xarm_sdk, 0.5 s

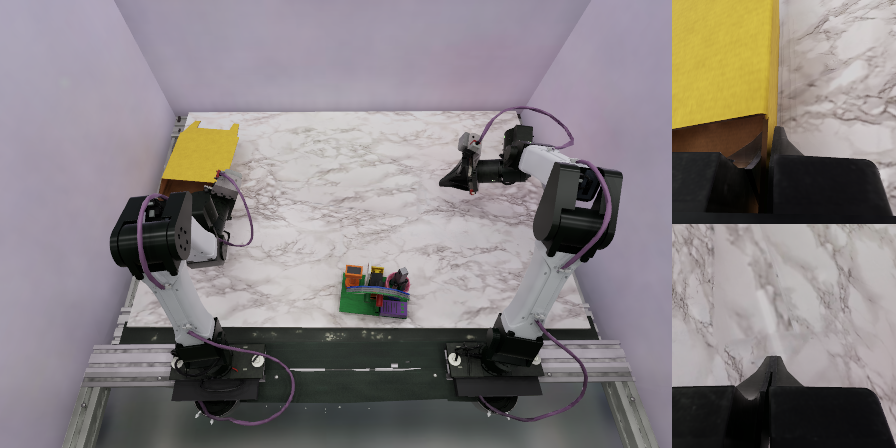R 438 -247 87, 27 87 -41, 96 -29 1, 0. L 436 356 43, 97 1 -25, -10 -90 -42, 3. Camera -107 49 848, 48 -1 -88, -1 -100 0
right.set_servo_cartesian([437.8, -247.1, 86.9, 179.2, -66.0, 73.9])
right.set_gripper_position(0)
left.set_servo_cartesian([436.3, 356.4, 43.1, -120.3, -60.5, -62.3])
left.set_gripper_position(25)

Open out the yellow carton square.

right.set_servo_cartesian([437.8, -247.1, 86.9, 179.3, -66.0, 73.8])
left.set_servo_cartesian([412.6, 312.6, 41.8, -181.2, -74.3, -21.5])
left.set_gripper_position(0)
